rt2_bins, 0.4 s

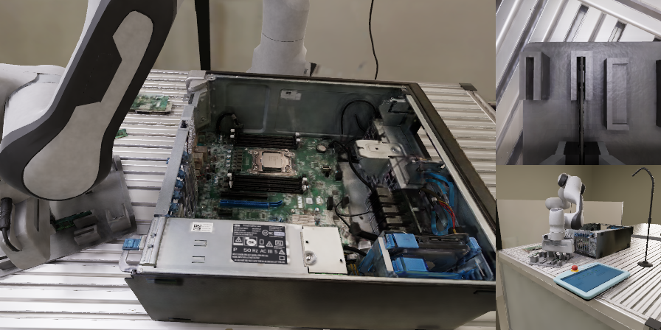R 620 -200 34, 0 -1 -100, -69 -73 1, 3. Camera 750 189 478, -65 -22 -73, -38 93 5

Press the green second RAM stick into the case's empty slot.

0 128 128 178 128 128 128 255
